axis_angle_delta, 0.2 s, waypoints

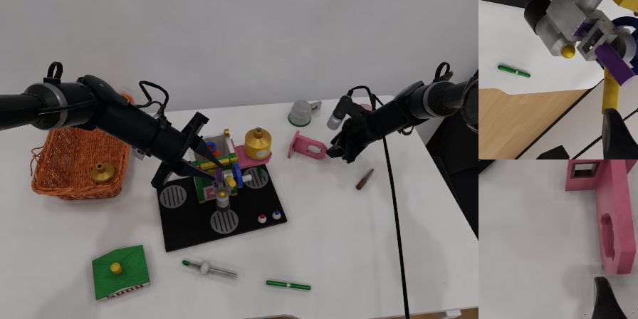R 495 -289 62, 28 42 -87, 85 -53 2, 27. L 363 5 199, -16 -72 -68, 59 -62 52, 21. Camera 8 -5 695, 60 -7 -80, -11 -99 0

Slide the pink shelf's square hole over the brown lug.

right position: 0.2 0.5 -0.6; rotation: 0.47 0.33 -0.82 0.1; gripper: 2.6
left position: 0.0 0.0 0.0; gripper: 2.0
